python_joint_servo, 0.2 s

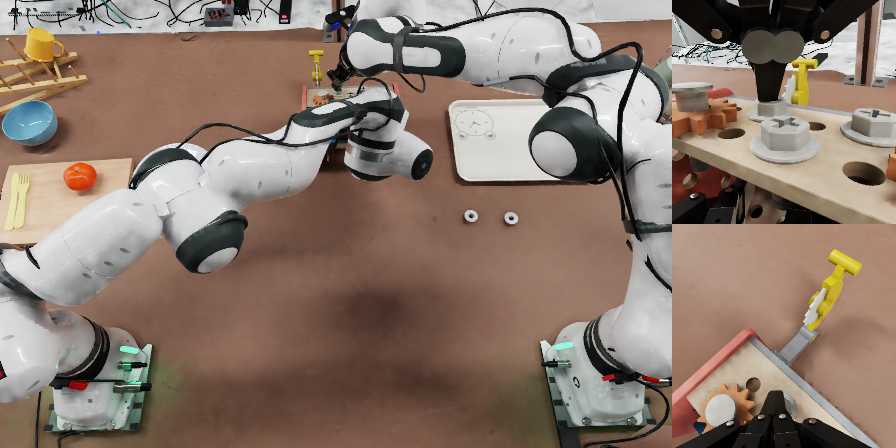R joints 31 44 8 -75 13 137 -14, 631 9 164, 11 38 -92, 68 -70 -21, 0. L joints -61 68 6 -55 62 105 -111, 606 8 85, 75 50 -43, 48 -86 -16, 32. Camera -188 -2 1049, 44 2 -90, -1 -100 -2
right.servo_j([0.539, 0.772, 0.139, -1.306, 0.236, 2.399, -0.237])
right.gripper.move(0.000)
left.servo_j([-1.064, 1.188, 0.107, -0.959, 1.091, 1.829, -1.930])
left.gripper.move(0.032)

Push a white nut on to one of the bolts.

right.servo_j([0.531, 0.806, 0.144, -1.225, 0.238, 2.334, -0.245])
left.servo_j([-1.068, 1.201, 0.108, -0.946, 1.090, 1.824, -1.947])
left.gripper.move(0.000)
